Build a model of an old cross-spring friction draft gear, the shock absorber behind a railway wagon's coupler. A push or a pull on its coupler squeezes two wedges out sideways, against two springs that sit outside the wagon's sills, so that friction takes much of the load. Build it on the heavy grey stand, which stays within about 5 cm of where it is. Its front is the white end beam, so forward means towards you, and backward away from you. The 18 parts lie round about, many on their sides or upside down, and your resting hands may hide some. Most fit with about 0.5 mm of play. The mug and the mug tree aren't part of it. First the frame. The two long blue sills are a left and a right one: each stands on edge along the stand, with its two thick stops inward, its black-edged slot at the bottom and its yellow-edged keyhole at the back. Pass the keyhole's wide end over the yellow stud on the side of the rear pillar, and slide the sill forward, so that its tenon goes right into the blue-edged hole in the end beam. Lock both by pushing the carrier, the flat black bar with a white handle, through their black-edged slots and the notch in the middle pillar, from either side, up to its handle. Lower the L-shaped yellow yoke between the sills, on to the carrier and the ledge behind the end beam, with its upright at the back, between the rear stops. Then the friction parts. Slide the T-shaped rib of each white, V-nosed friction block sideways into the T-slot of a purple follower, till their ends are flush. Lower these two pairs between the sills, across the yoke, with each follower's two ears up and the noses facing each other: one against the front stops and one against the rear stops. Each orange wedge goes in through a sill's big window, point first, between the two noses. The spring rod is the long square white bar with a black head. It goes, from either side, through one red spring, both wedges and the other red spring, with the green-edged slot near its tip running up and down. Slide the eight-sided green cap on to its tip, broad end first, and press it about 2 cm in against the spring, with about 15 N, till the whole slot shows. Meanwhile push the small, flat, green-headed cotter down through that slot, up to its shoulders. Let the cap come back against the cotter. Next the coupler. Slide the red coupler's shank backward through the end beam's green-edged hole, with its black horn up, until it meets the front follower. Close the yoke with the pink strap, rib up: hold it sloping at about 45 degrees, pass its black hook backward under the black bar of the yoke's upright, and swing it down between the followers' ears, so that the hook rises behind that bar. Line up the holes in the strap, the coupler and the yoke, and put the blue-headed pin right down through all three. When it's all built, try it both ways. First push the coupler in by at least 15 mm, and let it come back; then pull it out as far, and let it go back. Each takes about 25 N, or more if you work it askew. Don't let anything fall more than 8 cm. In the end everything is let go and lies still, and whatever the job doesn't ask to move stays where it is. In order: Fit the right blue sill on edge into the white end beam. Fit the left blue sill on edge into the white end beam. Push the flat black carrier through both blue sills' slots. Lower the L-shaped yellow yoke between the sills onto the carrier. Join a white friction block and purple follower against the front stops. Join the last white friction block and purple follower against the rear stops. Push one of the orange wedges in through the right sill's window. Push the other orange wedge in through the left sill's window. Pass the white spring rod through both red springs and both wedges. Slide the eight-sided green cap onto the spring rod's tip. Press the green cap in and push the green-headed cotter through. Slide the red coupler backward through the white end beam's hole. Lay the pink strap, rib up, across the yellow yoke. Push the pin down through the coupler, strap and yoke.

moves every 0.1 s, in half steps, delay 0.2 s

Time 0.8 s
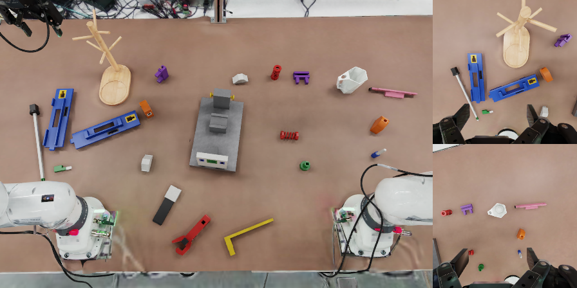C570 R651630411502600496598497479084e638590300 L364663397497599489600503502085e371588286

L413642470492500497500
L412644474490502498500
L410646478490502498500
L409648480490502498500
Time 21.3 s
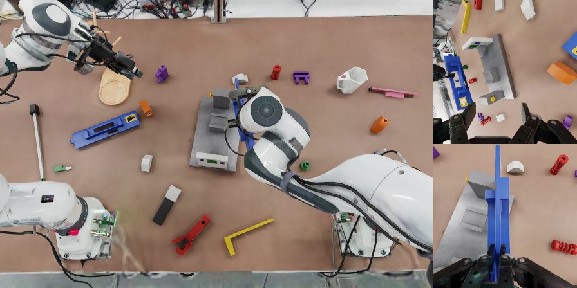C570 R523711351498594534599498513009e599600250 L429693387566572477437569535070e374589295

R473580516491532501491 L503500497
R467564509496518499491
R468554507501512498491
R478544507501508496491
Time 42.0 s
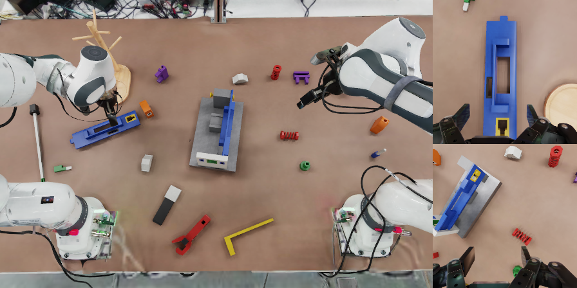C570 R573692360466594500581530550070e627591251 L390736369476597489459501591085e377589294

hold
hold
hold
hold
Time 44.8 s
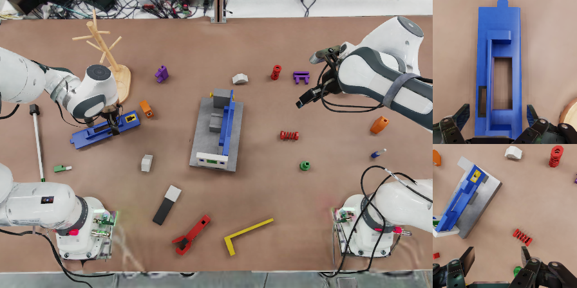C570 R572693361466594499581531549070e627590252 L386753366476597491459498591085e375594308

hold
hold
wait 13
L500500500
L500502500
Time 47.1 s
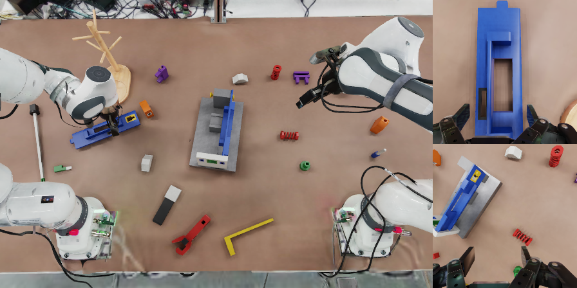C570 R572693360466594499581530549070e627590252 L385754366475597492460497592085e375594308

L497528503e516514527
L499524504
L506518502
L508514501
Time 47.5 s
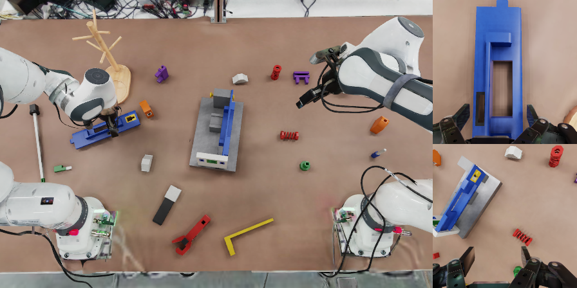C570 R572693360466594499581530549070e627590252 L384756366476597492459497591085e375595309

L508512503
L506510502
L506510502498498499460
L505508504498498499460
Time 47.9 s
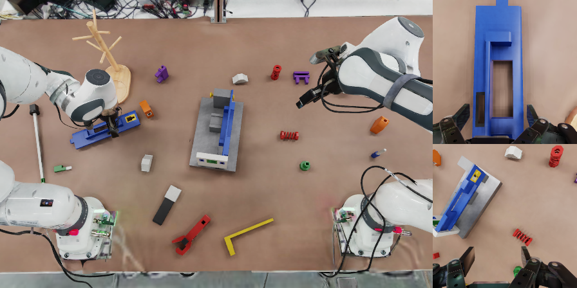C570 R572693360466594499581530549070e627590252 L384756366475597492460497591085e376595310

L505506504498498499460
L504504506498500499460
L504504506498500499460
L503504503498500499460
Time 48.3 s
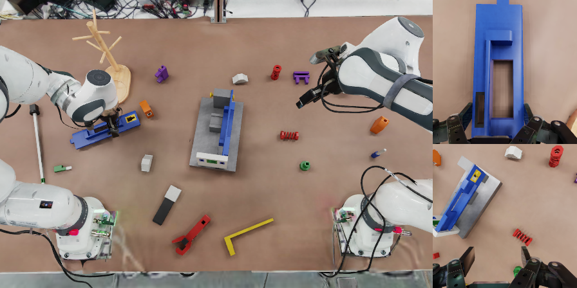C570 R572693360466594499581530549070e627590252 L384757365476597492459497591075e377596310

L503504503
L504504501e511502504
L502504501e511502504
L502504501
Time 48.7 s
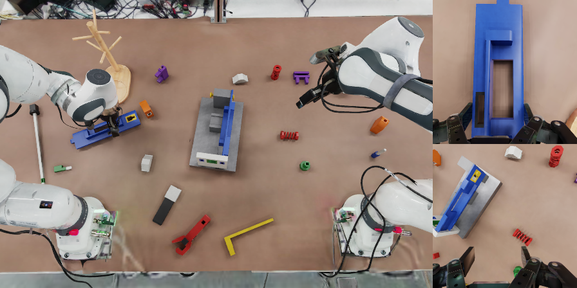C570 R572693360466594499581530549070e627590252 L384757366476597492458497591075e377596311

L502504501
L502504501
L501504498
L501504498
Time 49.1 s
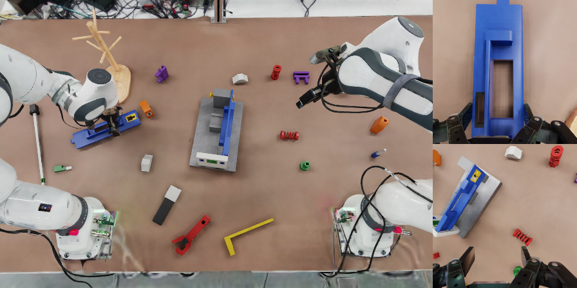C570 R572693360466594499581530549070e627590252 L385757366476597491458497591075e378596311

L501504498
L501504498
L501504498
L501504498
R496484494504498501500 L501486498
R493468491506496500500 L501470498
R487442483512494502476 L501442498498504499490
R486420476516492502476 L500414496499506502490
R480388463525490503478 L502370477498522499490
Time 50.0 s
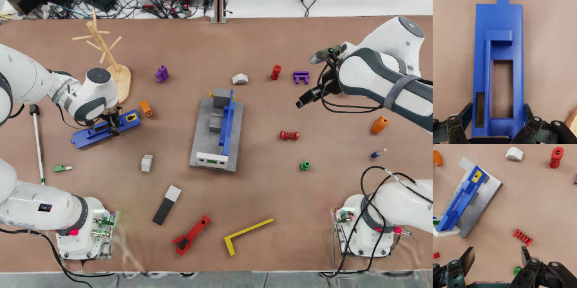C570 R572691360465594500581530550069e628591250 L385757366477597491458499591075e378595310

R476364451531486503492 L504336461498536495490
R472342443540482502500 L504312436497554490490
R472330437545480499500 L503300411498566489490
R469328429553478496500 L501302394499576487490
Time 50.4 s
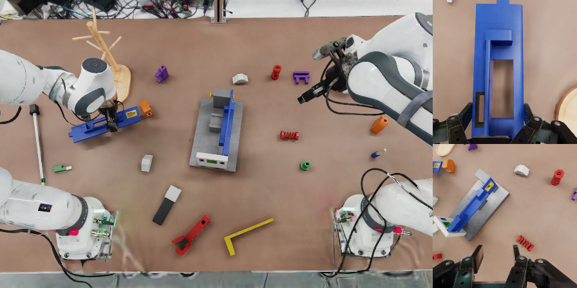C570 R568677357463592510578524558046e631596238 L388745367479597489468504595075e377591298

R466332426556476493500 L502310386499582485490
R457346414561476490500 L501326387500586483490
R448360404562476487500 L501340392502588482490
R436386391566478482500 L506356398504588482490
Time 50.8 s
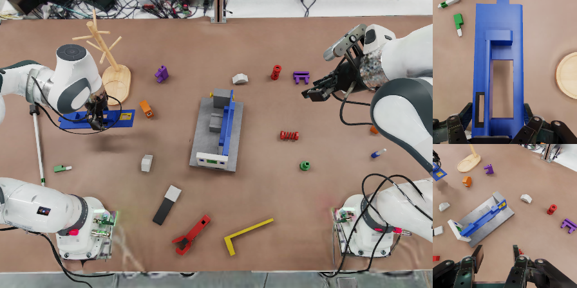C570 R562651348460586531570506571046e639609220 L391718356484598492507509599075e370588267

R425404385570482479500 L512366402504588482490
R415434377575484474500 L523378404506588483490
R413456372577486471500 L528388406508588484490
R411486371578488467500 L538400409510586484490
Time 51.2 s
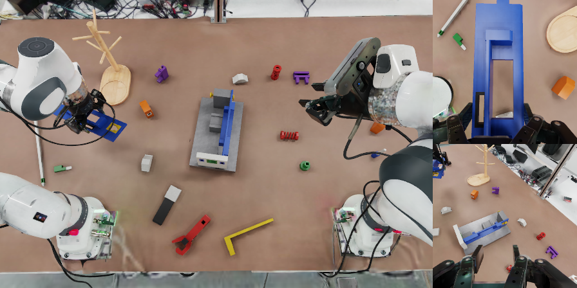C570 R551632331460575553559478577046e646626207 L395697343491600496551508586075e355596241

R411506371579492465500 L543406411512586485490
R414536379578494462500e510618467 L553416413513586488490e399590455
R418558387578498462500e509608476 L558422417515586488490e406580476
R424588400575500459500 L565434422518586492490
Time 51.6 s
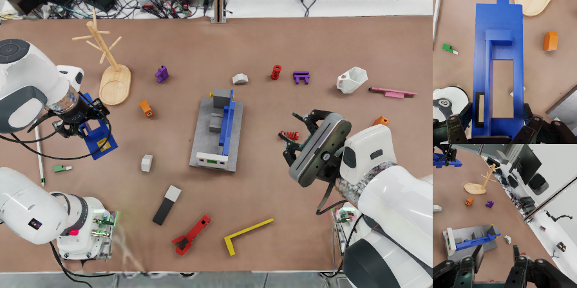C570 R534630307464552578546437563046e650647199 L405682329501600500588499548075e337608231

R429610410571502458500 L571442424520584492490
R441628429569508457500e487590489 L578456426524584494490
R450636445569512457500e476582491 L582464428524584494490
R458648459565516458500 L587476436525584494490
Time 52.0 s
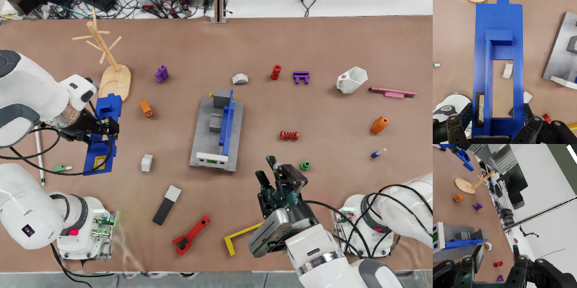C570 R524643291470531590532414540046e653660197 L417675319509600502599491509075e326614234

R463658463558516457500 L593482443528582493490
R471658468556520459500e443560494 L600492449530582494490e484488550
R469656474555524461500e426554492 L605502453532582495490e502472552
R465662479549526465500 L611516460533582497490
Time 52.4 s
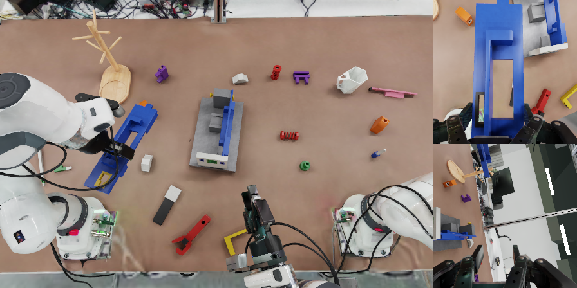C570 R518666282477506597514401509046e651671196 L432672307516599506592487463075e319614244

R460668481542526466500 L616526464533582497490
R460652487536524473500e382538497 L622538470534580500490
R460636492532522476500e380532503 L627546479536580500490
R467604509523518483500 L632560495540580502490
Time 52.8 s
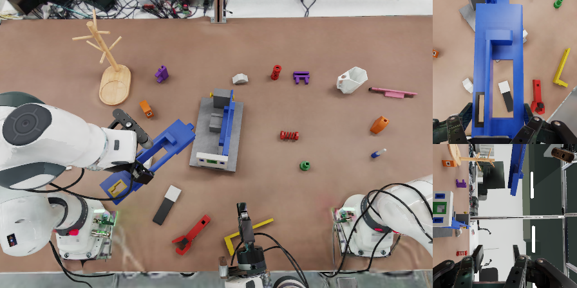C570 R515690276485485598498401484046e643679196 L450674298524597510566491426075e321608254

R473580520514516486500 L634572511544582501490
R482540532508512490500e429476502 L635586528546580502490
R491514537505508493500e443458498 L637598540545580504490
R499508532500508496500 L626594546541568504490
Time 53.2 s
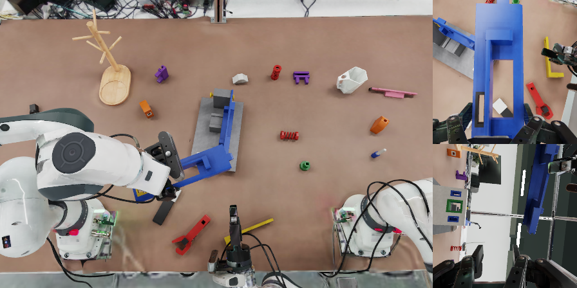C570 R510705277489474596489404473046e631683196 L469683294532594512530502405075e335597264

R507514522493508495500 L617586547535558504490
R509518512491508495500e462420494 L597564544528544504490
R510518508491506495500e461412496 L582546543523534502490
R512522509489508494500 L562526540520524499490
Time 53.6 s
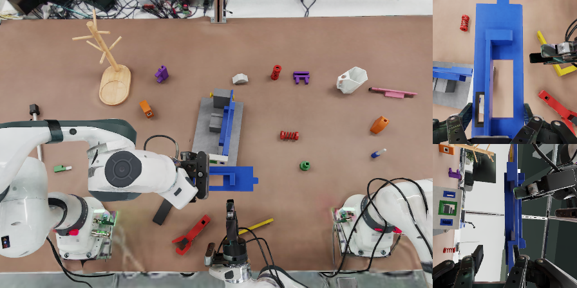C570 R508704280490469594489406468046e626682196 L487699297536592516497519402075e359588270

R511522510488510493500 L549512539518520498490
R508516507489508496500e465430502 L530498534516512497490
R503508503492504497500e473448503 L517486530512508496490
R501506498 L507480526510506495490
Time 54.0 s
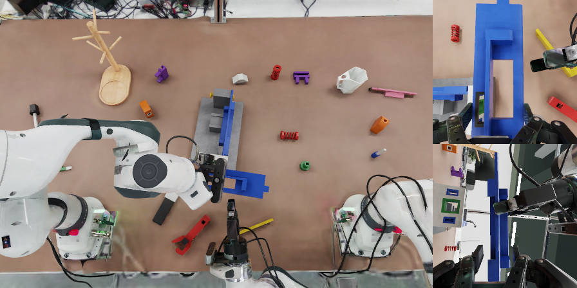C570 R509706281491471595487406470046e623674196 L496707299536592517484524404075e375587274

R501504496 L504476523510504495490
R500502496 L502476524510504497490
R500500496506498500500 L500478523510504497490
R499498497506498500500 L499478519508502496490
